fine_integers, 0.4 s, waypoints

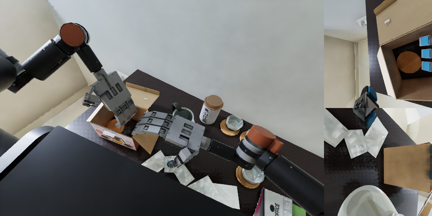R 348 124 93, -8 23 -97, -53 -84 -16, 142, tips -101 -34 149, -169 -206 122, -141 -227 118, -110 -244 117. L 393 439 164, 18 76 -62, 37 -64 -68, 133, tips -104 39 146, -151 196 133, -121 213 131, -89 224 132. Base. Head 24 52. Camera 124 25 682, 56 25 -79, 41 -91 0
34836,12386,9253,-28210,7927,2102,14200,-10093,-3375,14946,-16858,-20647,12191,-14062,-22686,11787,-11043,-24425,11687,39299,43882,16370,-22441,-3362,-4146,13344,-10407,3920,14627,-15099,19574,13271,-12142,21279,13143,-8852,22376,13207,0,0,0,4171,9059

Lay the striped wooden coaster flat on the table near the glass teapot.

34836,12386,9253,-28206,7912,2129,14200,-10097,-3441,14931,-16824,-20604,12230,-14000,-22603,11863,-11024,-24398,11711,43513,43471,16538,-23157,2087,-7310,14235,-10480,3821,14647,-15398,20023,13007,-12421,21730,12885,-9130,22866,12981,0,0,0,4157,9067
